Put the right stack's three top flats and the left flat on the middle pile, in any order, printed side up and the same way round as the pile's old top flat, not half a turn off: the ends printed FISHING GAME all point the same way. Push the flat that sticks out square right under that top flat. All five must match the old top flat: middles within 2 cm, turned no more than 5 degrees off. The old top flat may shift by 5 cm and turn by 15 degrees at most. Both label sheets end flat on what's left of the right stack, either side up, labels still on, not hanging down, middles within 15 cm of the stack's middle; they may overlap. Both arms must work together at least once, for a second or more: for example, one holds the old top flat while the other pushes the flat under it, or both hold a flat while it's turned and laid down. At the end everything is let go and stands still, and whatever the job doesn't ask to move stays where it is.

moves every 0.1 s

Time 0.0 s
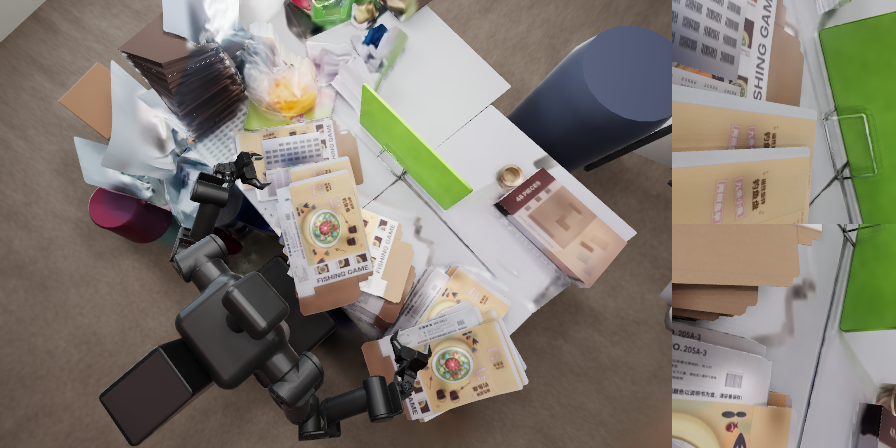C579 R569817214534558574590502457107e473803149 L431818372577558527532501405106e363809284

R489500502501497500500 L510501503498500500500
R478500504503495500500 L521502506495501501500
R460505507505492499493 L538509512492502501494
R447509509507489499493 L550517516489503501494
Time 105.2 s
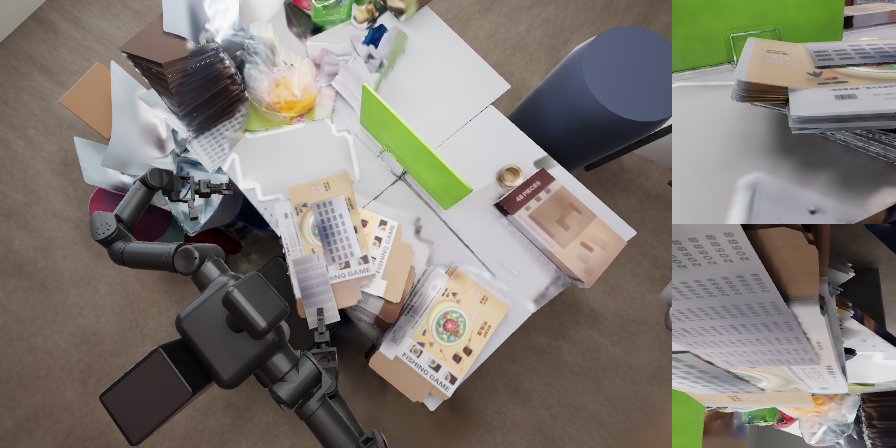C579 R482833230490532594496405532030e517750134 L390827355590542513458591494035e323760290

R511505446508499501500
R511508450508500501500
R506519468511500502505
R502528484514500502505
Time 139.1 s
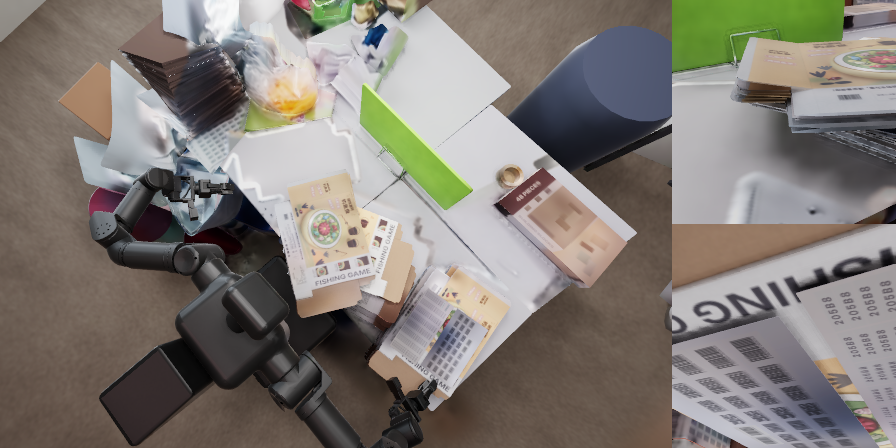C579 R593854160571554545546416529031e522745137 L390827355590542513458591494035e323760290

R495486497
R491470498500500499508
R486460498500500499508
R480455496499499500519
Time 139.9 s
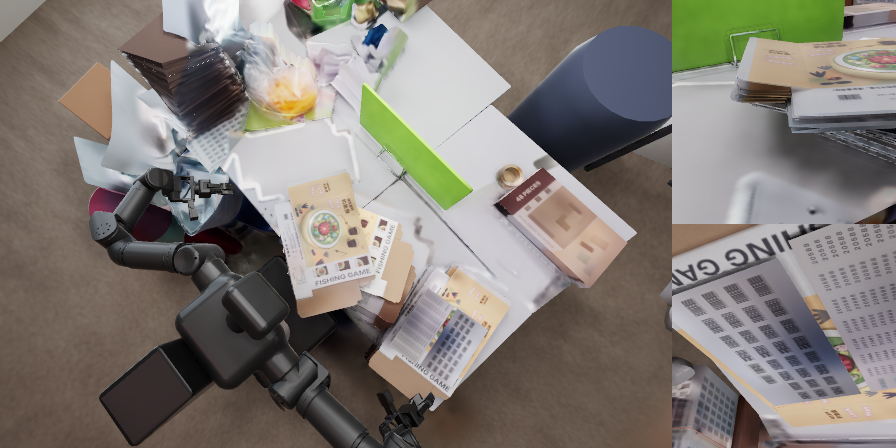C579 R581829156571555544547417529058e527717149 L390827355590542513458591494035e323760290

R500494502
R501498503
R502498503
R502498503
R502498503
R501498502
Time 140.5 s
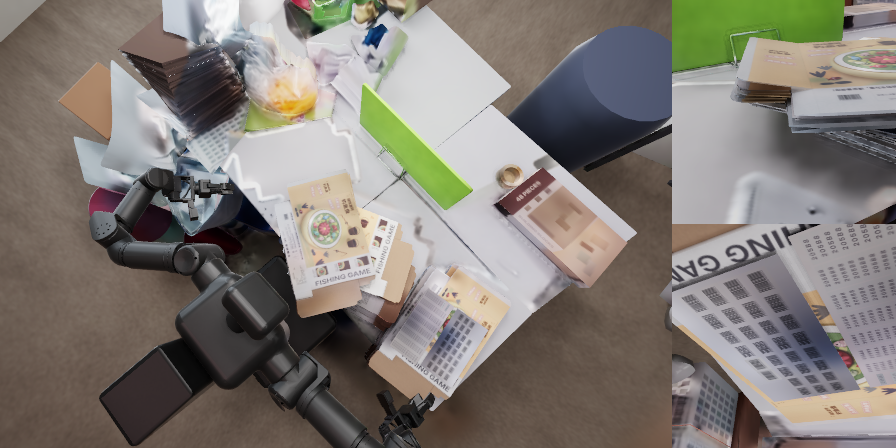C579 R581828156571554544546416529059e527716149 L390827355590542513458591494035e323760290

R501499502
hold
hold
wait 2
L495504510499494501500
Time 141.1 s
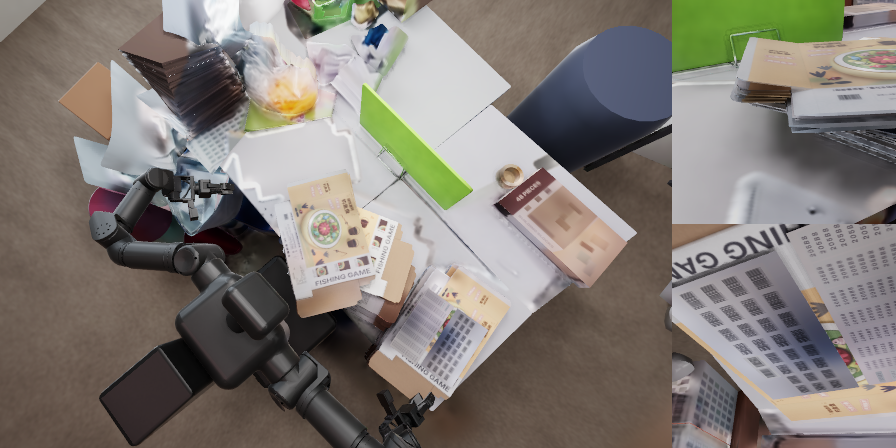C579 R581828157571554545546416529059e527716149 L389828356589543514458590493035e323760290

L491507519498488502500
L483514532497479503500
L478519543496472504500
L476521545495470504495
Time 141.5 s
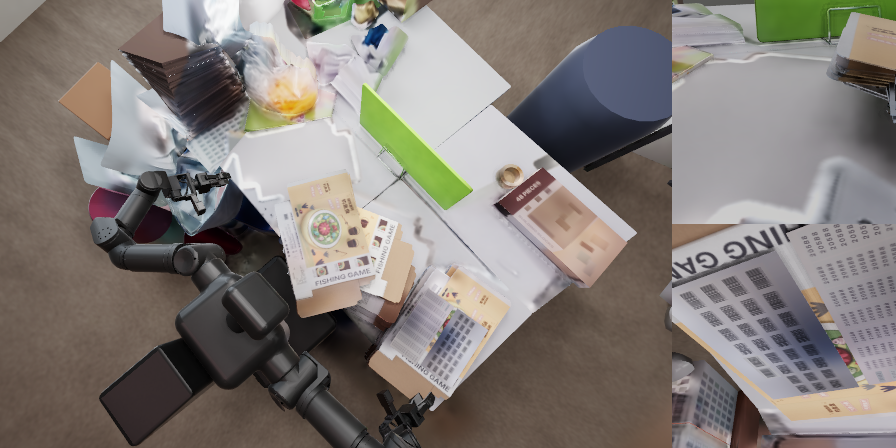C579 R581828157571554545546416529059e527716149 L381834371577549541458587475035e324763286

L477520545495470504495
L478519545495470504495
L480518545495471504500
L481518546496471504500
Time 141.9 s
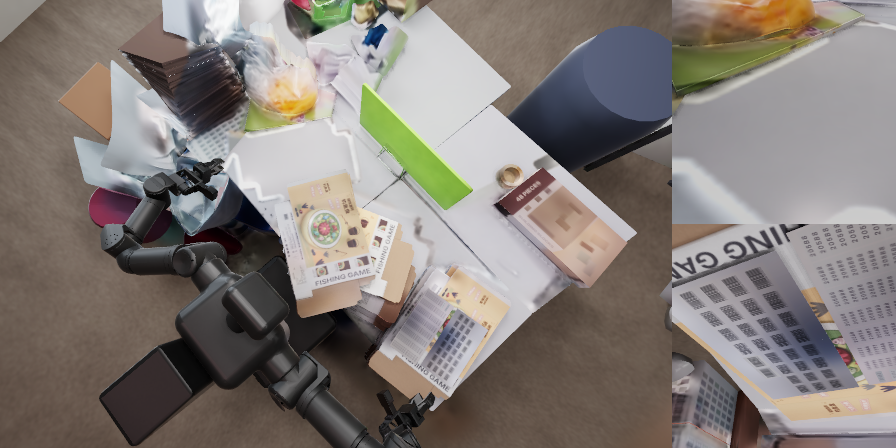C579 R581828157571554545546416529059e527716149 L370842391548558566468581451029e326771284

L482517546496471503500
L486518542496474502500
L488518540497477502500
L491520534498486501500
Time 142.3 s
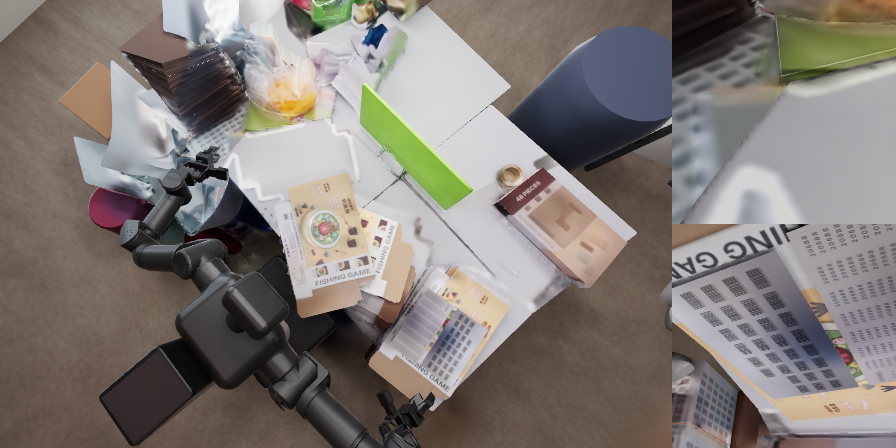C579 R581828157571554545546416529059e527716149 L362850408519564575485577438029e333782290

L493521528499494501500
L491523524500498501495
L494523522
L495519516
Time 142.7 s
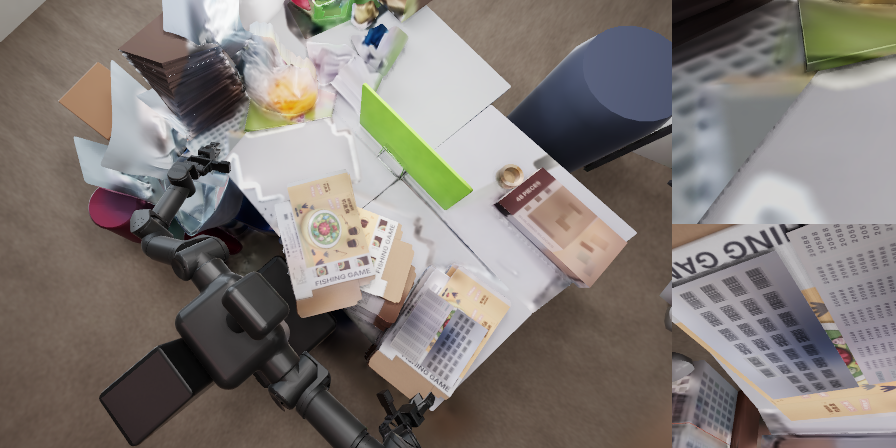C579 R581828157571554545546416529059e527716149 L359859418516564575486577437025e338785300

L497513512
L499506507
L500501503
hold
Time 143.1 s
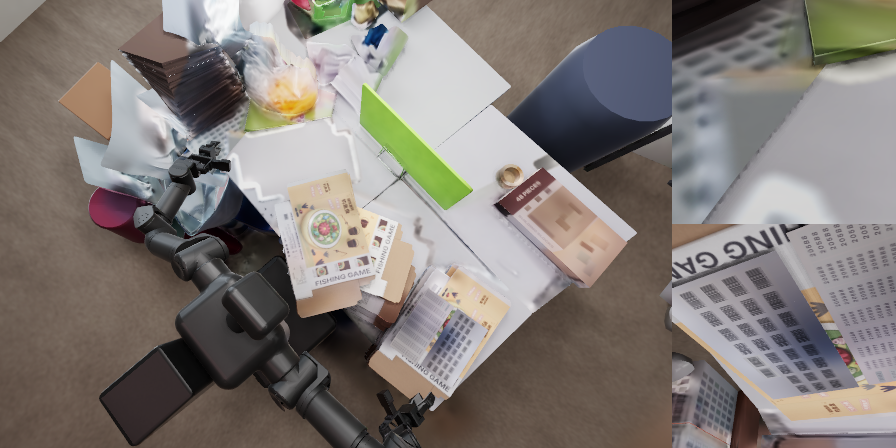C579 R581828157571554545546416529059e527716149 L358862420516564575487577437025e341786304

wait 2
L501502500
L500504500
L500505500
L500503500
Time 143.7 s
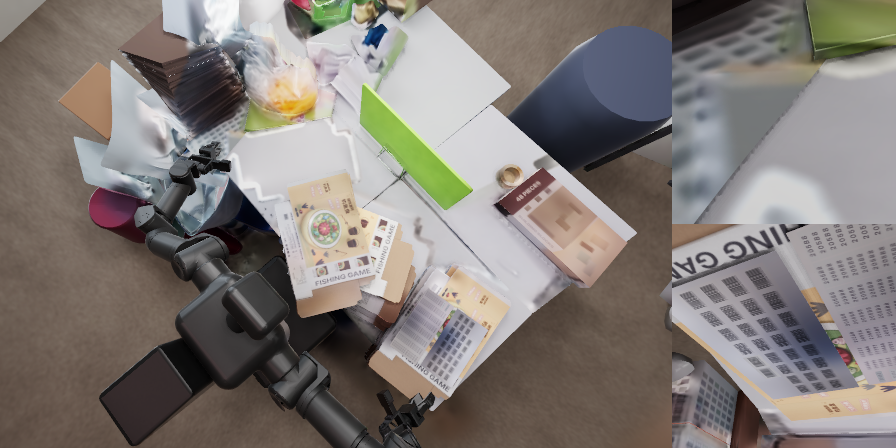C579 R581828157571554545546416529059e527716149 L358863420516564575487577437025e341786304

L501503501
L500504501
L500505500
L500503500
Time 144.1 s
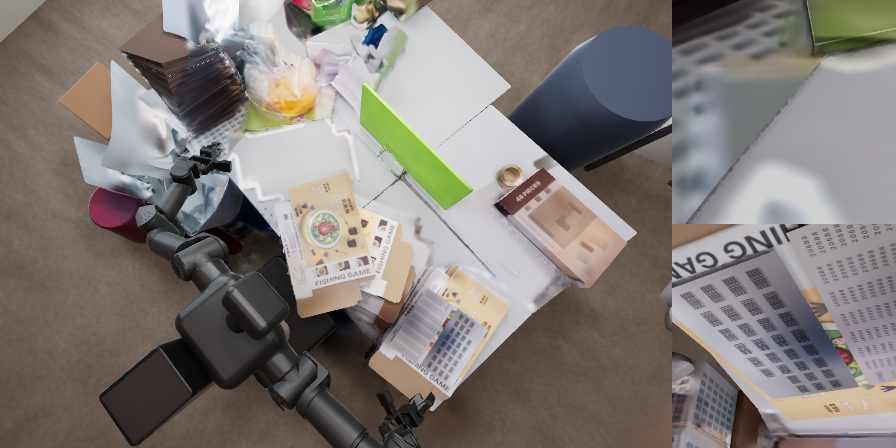C579 R581828157571554545546416529059e527716149 L358865420516564575487577437025e342787305

L500503500
L500504500
L500505500
L501503500
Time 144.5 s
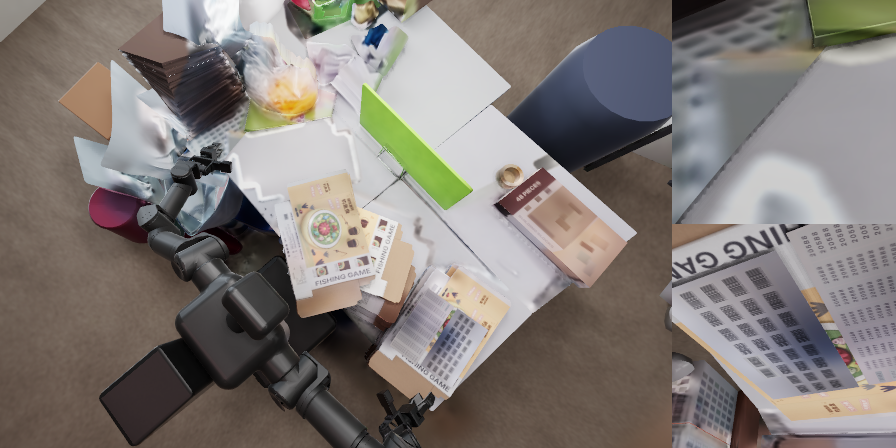C579 R581828157571554545546416529059e527716149 L358866420516564575487577437025e343787305

L500503500
L500504501
L500505500
L501502500
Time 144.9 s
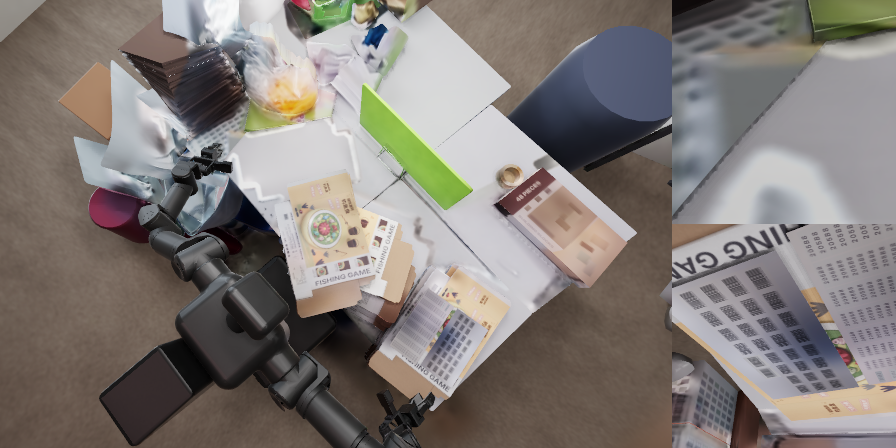C579 R581828157571554545546416529059e527716149 L358867420516564575487577438025e343788306

L500500500
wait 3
L500502500
L500504500
L500504500
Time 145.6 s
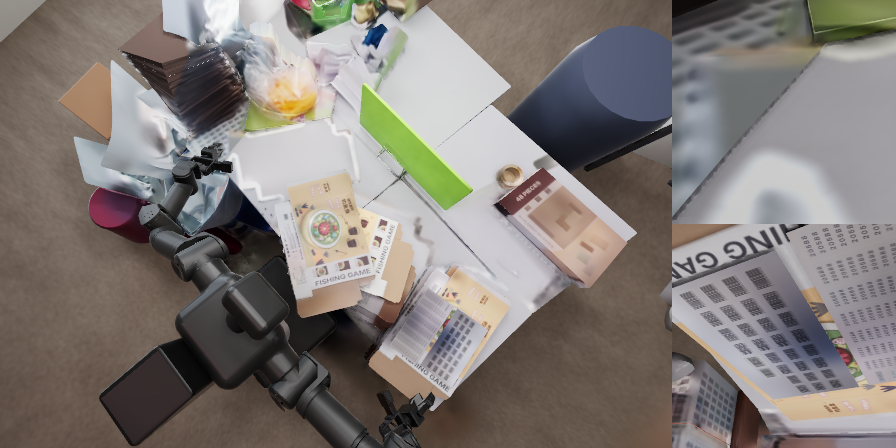C579 R581828157571554545546416529059e527716149 L358867421516563576487577438024e344788306

L500503498
L502503497499499500500
L505503497499497500500
L509503496499496500500
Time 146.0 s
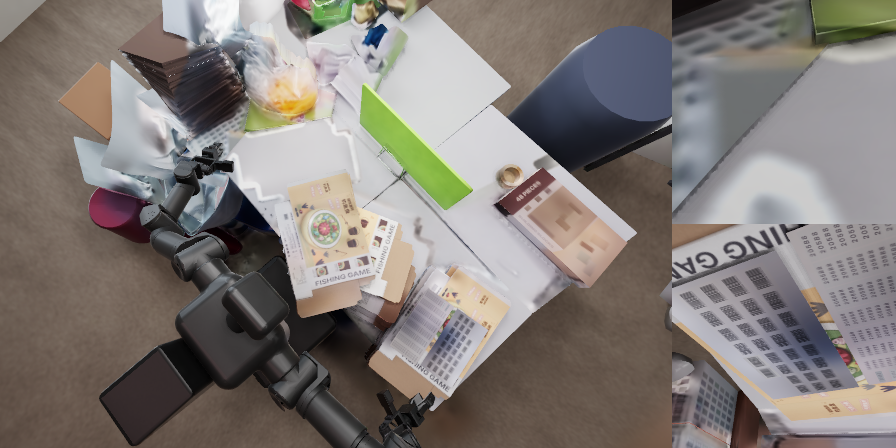C579 R581828157571554545546416529059e527716149 L359867421513564576488577438024e344789305

L512503496500496499500
L514503495500496499500
L514503495499496500500
L515503496499496499500
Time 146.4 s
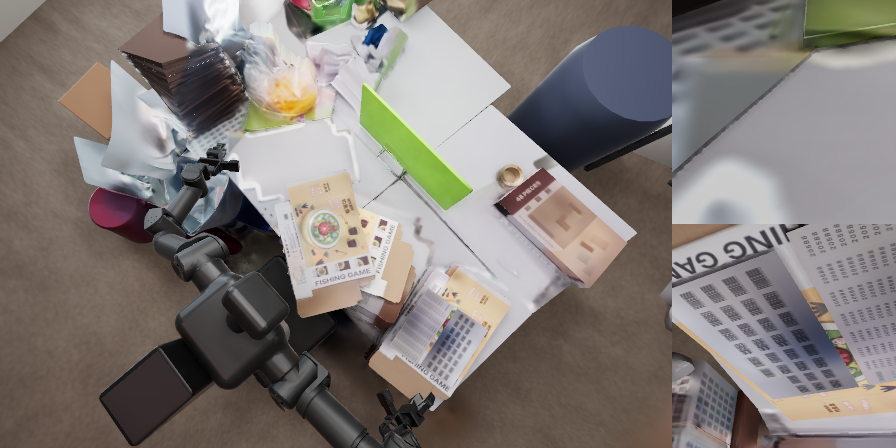C579 R581828157571554545546416529059e527716149 L363867420508563577493578437023e345792303

L515503496499496499500
L510503496
L506503497
L501503498
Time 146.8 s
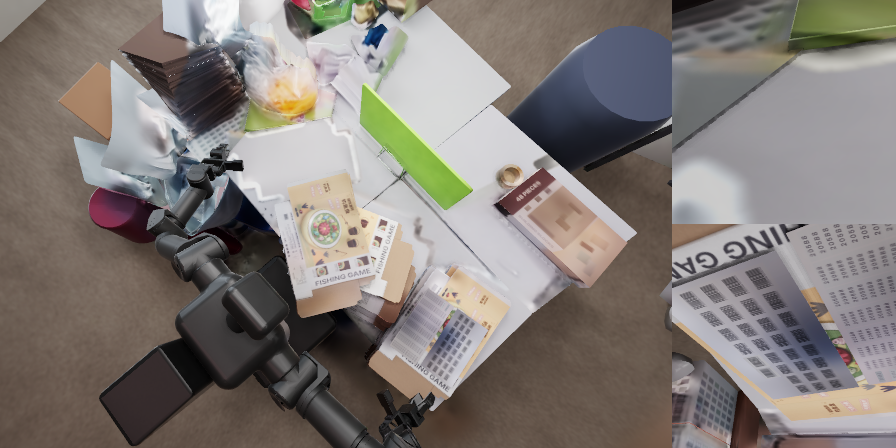C579 R581828157571554545546416529059e527716149 L366867420507563577495577437023e346793302

L501503498
L501503498
L501503498
L500503498
L500503498
L500498498
L500493498
L492486492496502501500
L484481488493505502500
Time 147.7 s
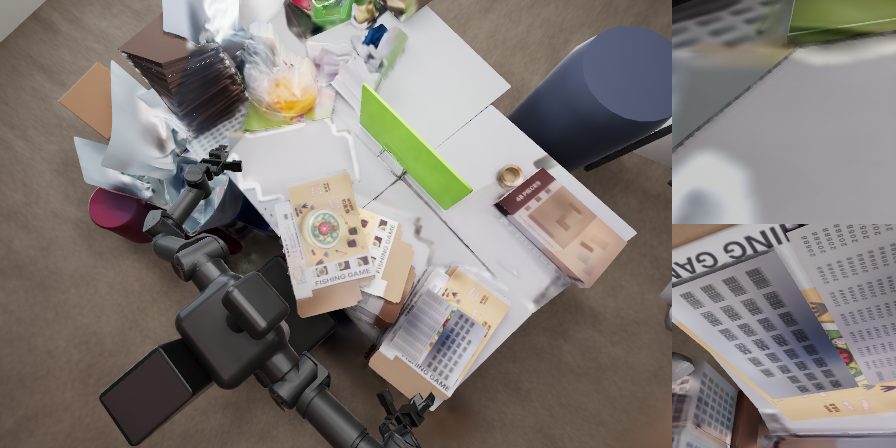C579 R581828157571554545546416529059e527716149 L365865416508568573493573433024e343790301

L469484477487511504487
L457491467481515505487
L448495464480515507486
L448497464480514507493
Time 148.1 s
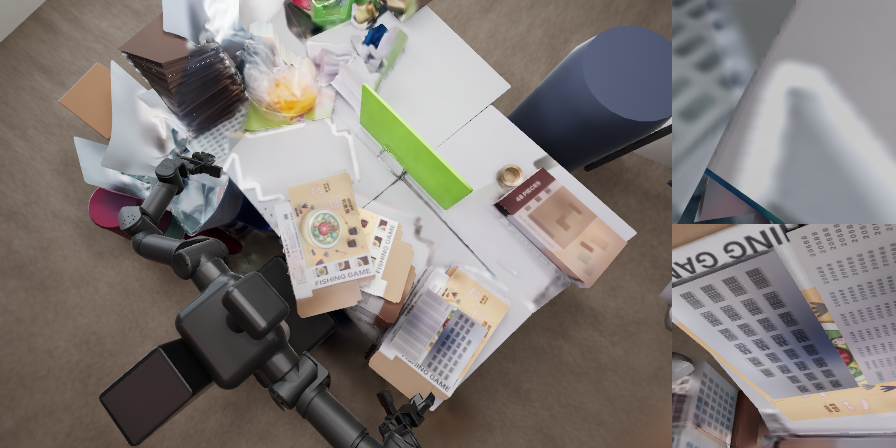C579 R581828157571554545546416529059e527716149 L350863401517586548472551419006e333776300

L457502470487509505492
L465506478494504503500
L478507484497501501500
L486505491
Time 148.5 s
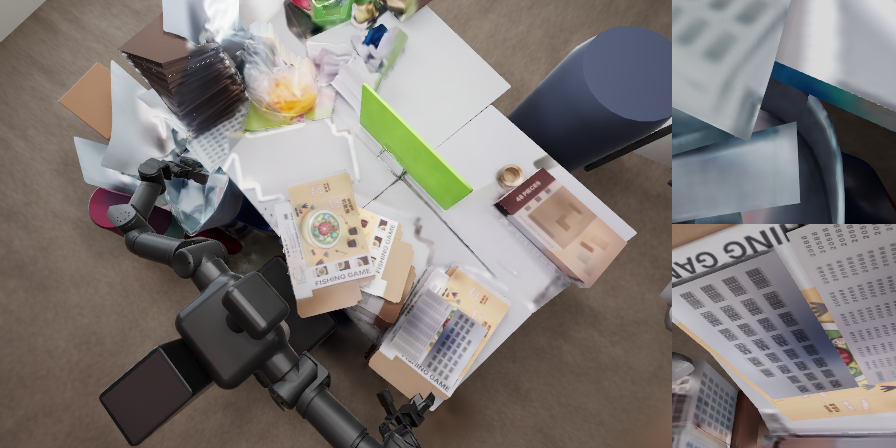C579 R581828157571554545546416529059e527716149 L338866393517591538465542416000e330771301

L495502497
L497501499
hold
hold
L500499502
L500499502
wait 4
L500501501
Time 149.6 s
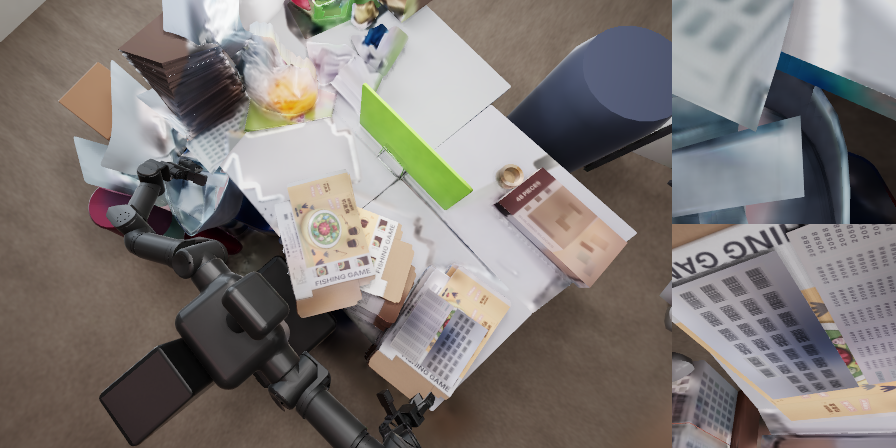C579 R581828157571554545546416529059e527716149 L337866392517591539466542416000e330771301

L500503501
L501505500
L501505500
L500505500
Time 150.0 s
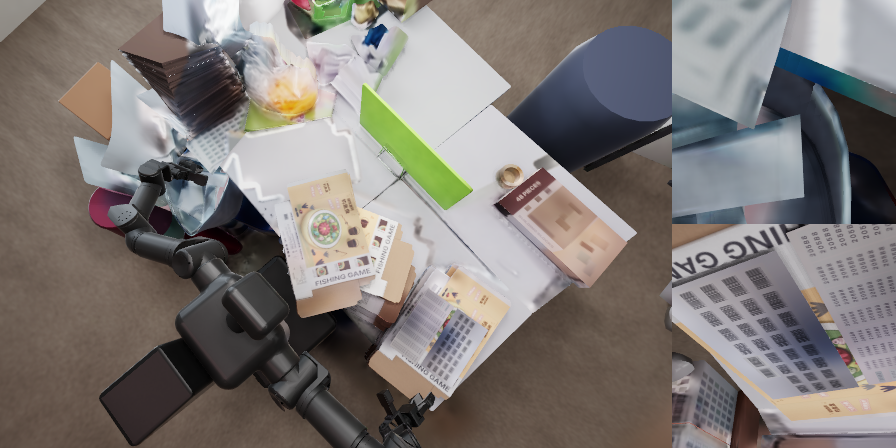C579 R581828157571554545546416529059e527716149 L337868392517591539466542416000e331772302

L500505500500501501500
L500505500
L500505501
L500505500
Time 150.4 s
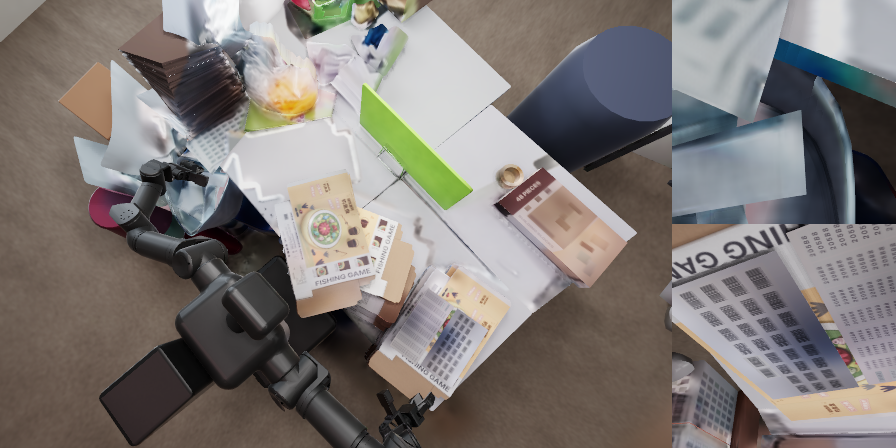C579 R581828157571554545546416529059e527716149 L337870392516591539464542416000e332773303

L501505500
L501505500
L500504501
L500504501
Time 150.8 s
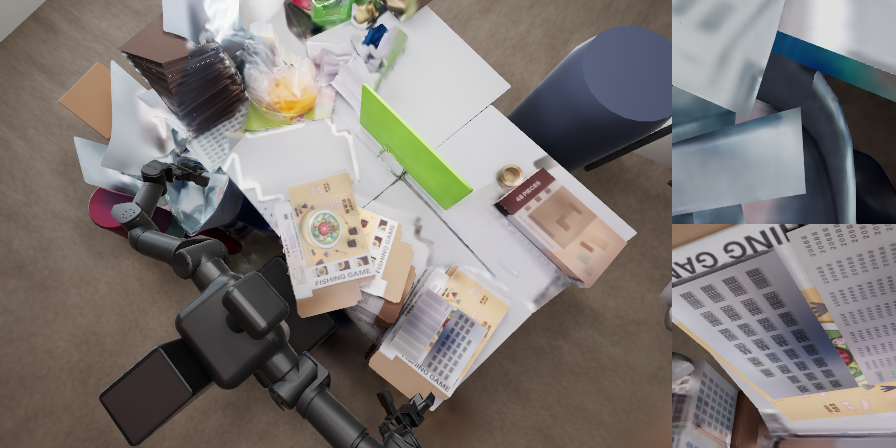C579 R581828157571554545546416529059e527716149 L337871392516591539464542416000e333773304

L501505502
L502505501
L502504502
L502504502
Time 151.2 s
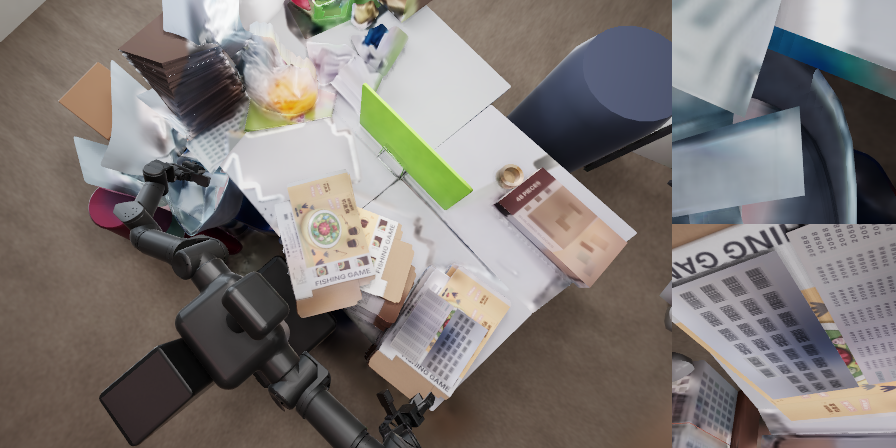C579 R581828157571554545546416529059e527716149 L337873393516591539464542416000e334774305

L501503501
L502502501
L504501502
L505501502501500500500
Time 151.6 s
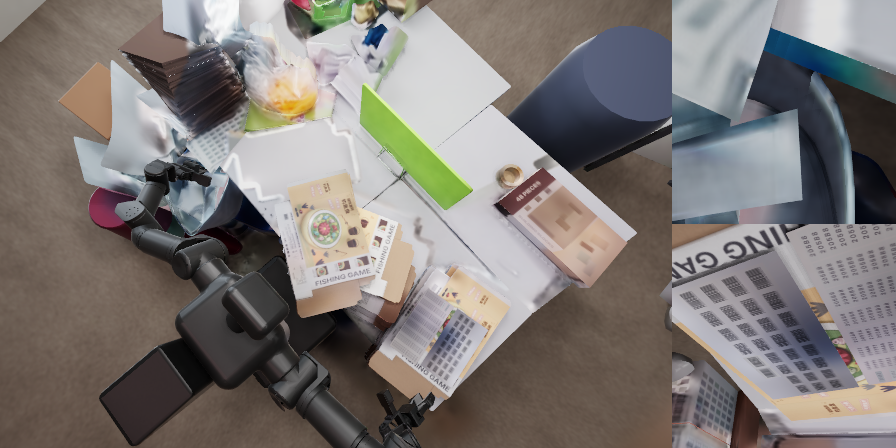C579 R581828157571554545546416529059e527716149 L338874394516591539464542417000e334775305

L505501502
L504501501
L504501500
L505501499
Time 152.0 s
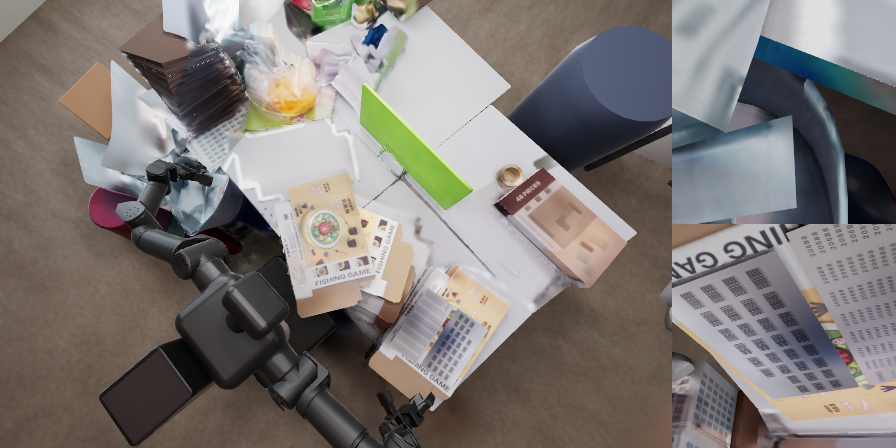C579 R581828157571554545546416529059e527716149 L340874394516590540464543417000e334775305

L506501498
L505501498
L504500499
L503500499
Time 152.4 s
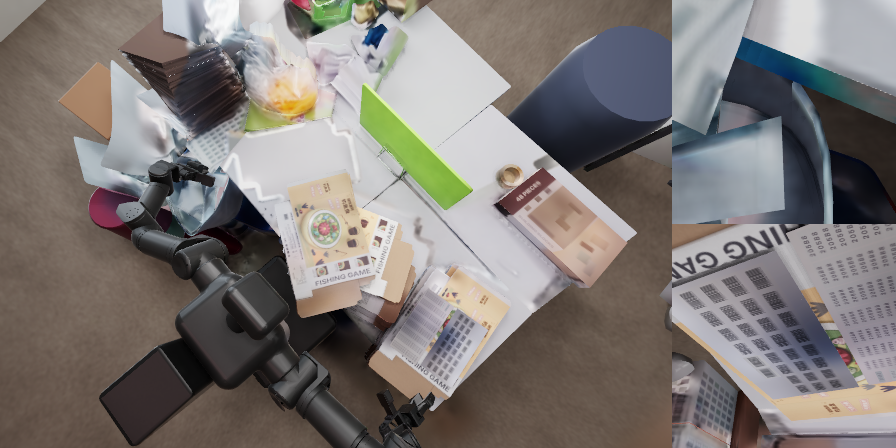C579 R581828157571554545546416529059e527716149 L342874394516590539464543417000e334776304

L504500498
L504500498
L504500498
L504500499
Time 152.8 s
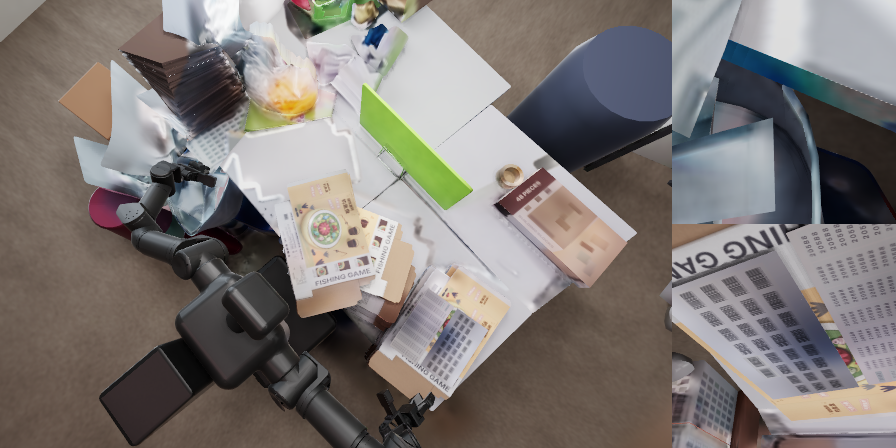C579 R581828157571554545546416529059e527716149 L344874393516590539464543417000e334776303

L504500498
L505500498
L505500498
L504500499
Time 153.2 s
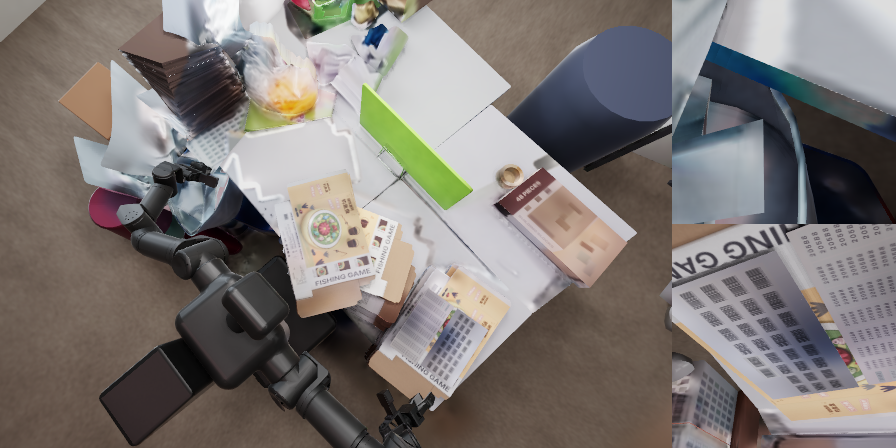C579 R581828157571554545546416529059e527716149 L346874393516590539464543417000e334776302

L504500499
L504500498
L504500498
L504500498
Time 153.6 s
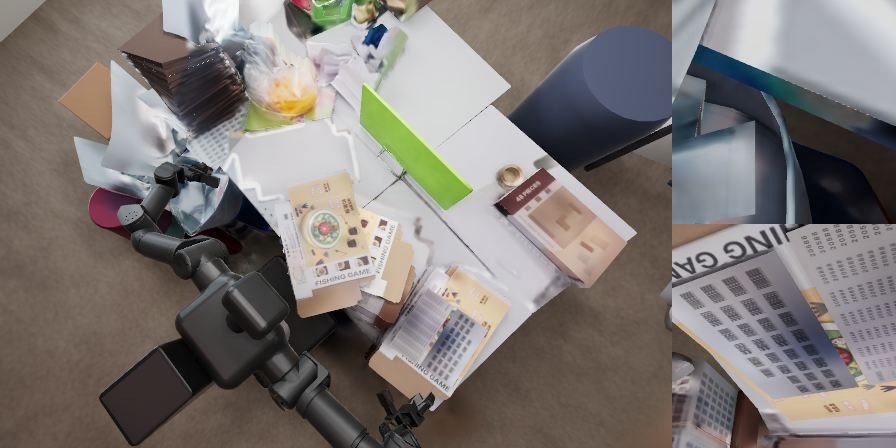C579 R581828157571554545546416529059e527716149 L348874393516590539464543417000e333776302

L504500498
L504500498
L504500499
L504500499
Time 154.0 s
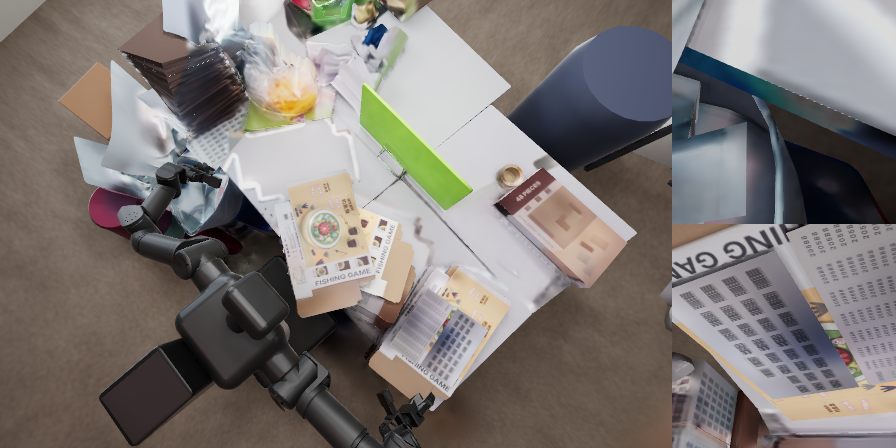C579 R581828157571554545546416529059e527716149 L349874392516590539464543417000e333777301

L503500499
L502501499
hold
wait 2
L497500495501500499500
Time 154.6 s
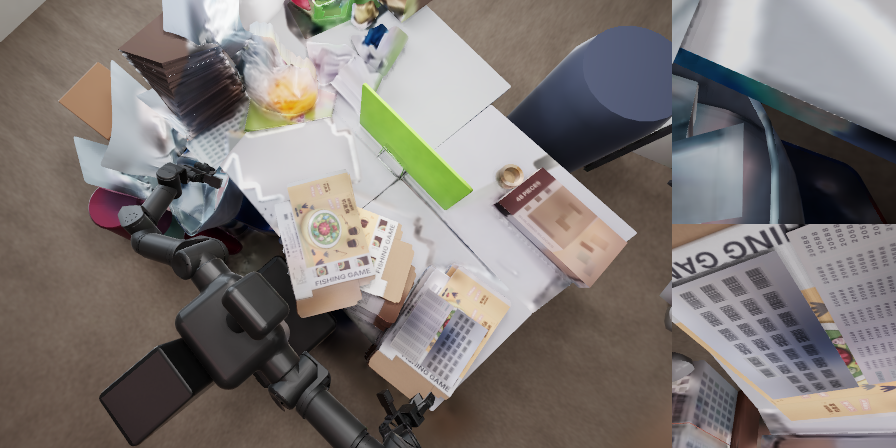C579 R581828157571554545546416529059e527716149 L350874392517590540464543417000e333777300

L494499492503499499500
L488499488506498498500
L485498485508497496500
L486496486514497494514
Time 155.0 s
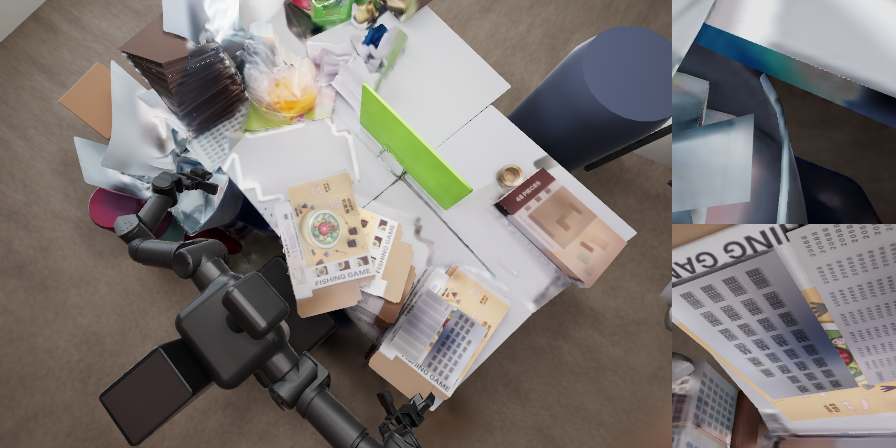C579 R581828157571554545546416529059e527716149 L346873387520584550469554422001e331778292

L491494491520496492510
L495494494525496491522
L498492498529496490516
L500496498522496491517
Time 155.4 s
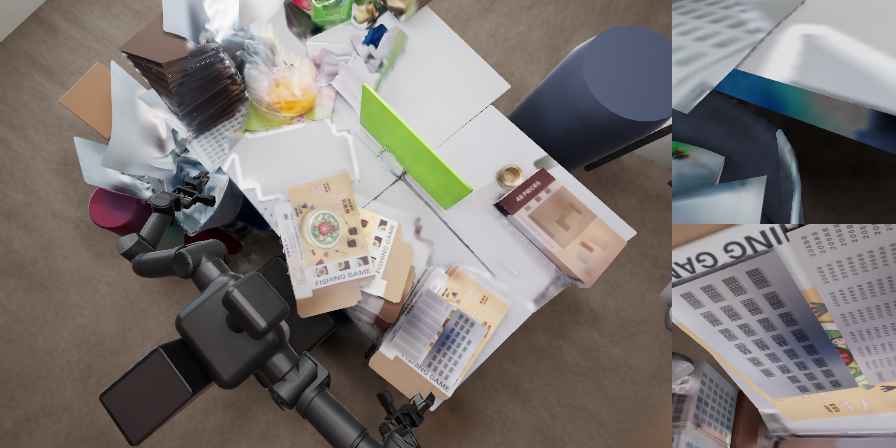C579 R581828157571554545546416529059e527716149 L344870386526556579482583447024e332783280

L500500498515497494510
L500499500508498497505
L499502498
hold
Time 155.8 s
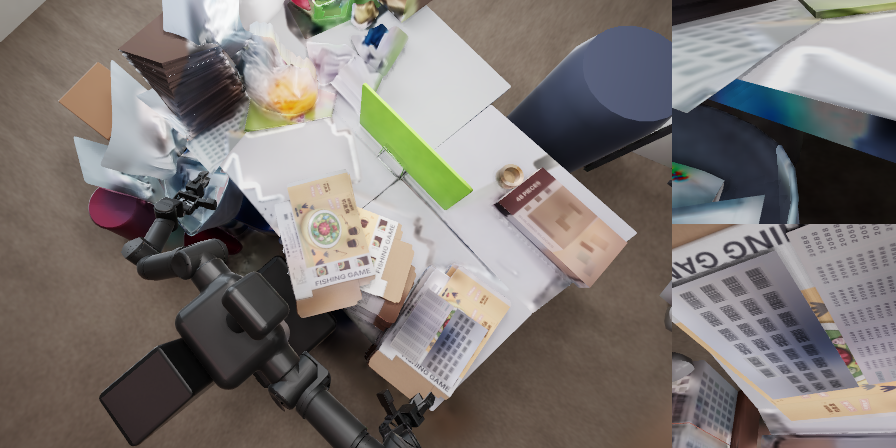C579 R581828157571554545546416529059e527716149 L344870386526547584486588455031e334787278

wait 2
L501500505
L502500510
L505500518
L506501522
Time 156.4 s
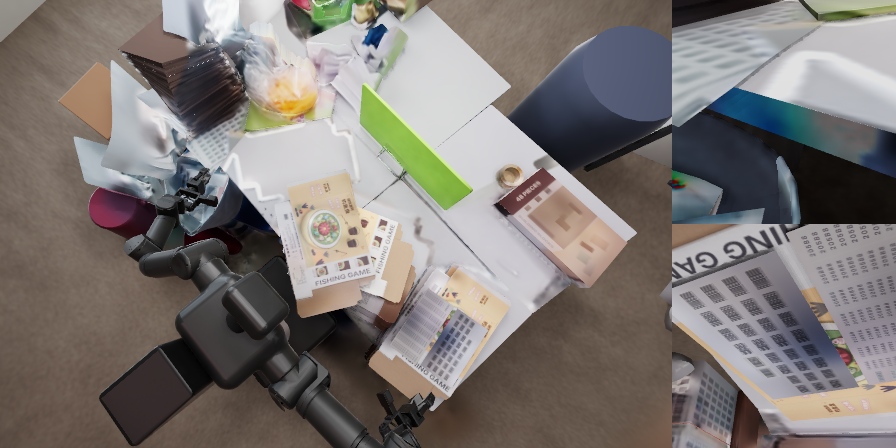C579 R581828157571554545546416529059e527716149 L345870391526547585486588455031e336788281

L507501522
L506501520
L504499511499500499479
L502497504500500499479
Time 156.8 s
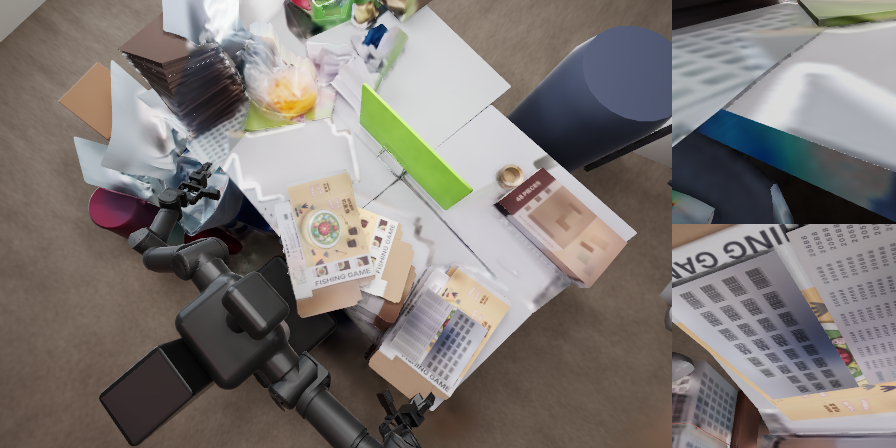C579 R581828157571554545546416529059e527716149 L347870397526547584487588455019e337789287

L500497499500500500475
L499497498500500500486
L498499499
hold
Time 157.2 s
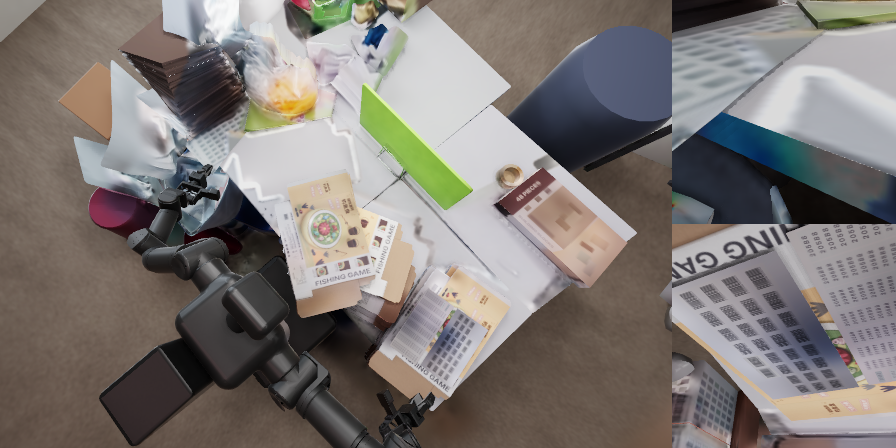C579 R581828157571554545546416529059e527716149 L347869397526547584487588455000e337789286

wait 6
L502499499
L504499499
L505500499500499500500
L504500499
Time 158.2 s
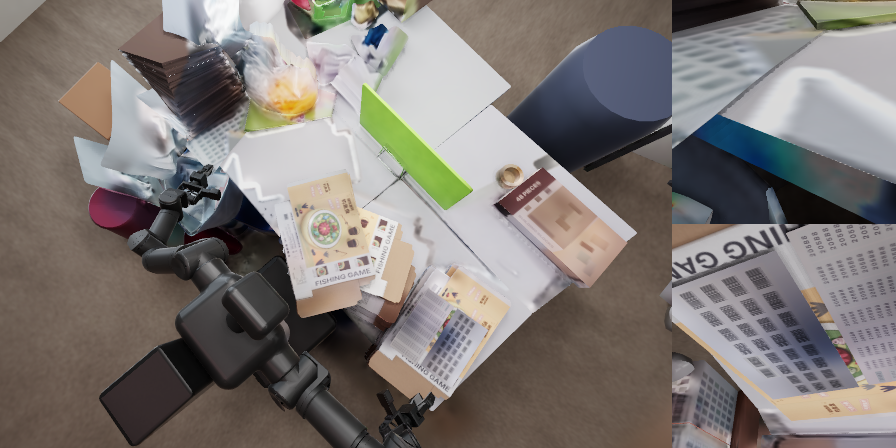C579 R581828157571554545546416529059e527716149 L348869396525547585487588455000e337789285

L505500499500498500500
L505499499
L507499498500499500500
L506499499500499501500
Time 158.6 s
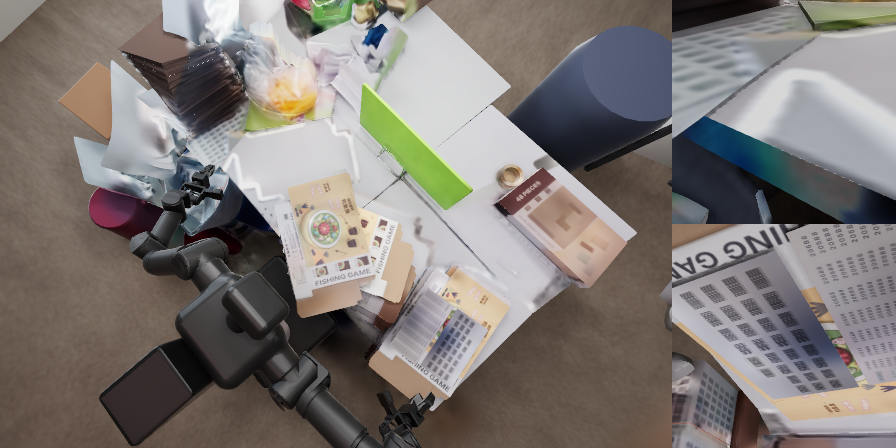C579 R581828157571554545546416529059e527716149 L350869396523547585488588454000e337790283

L505500498501499500500
L505500498501498500500
L506500499
L509499500
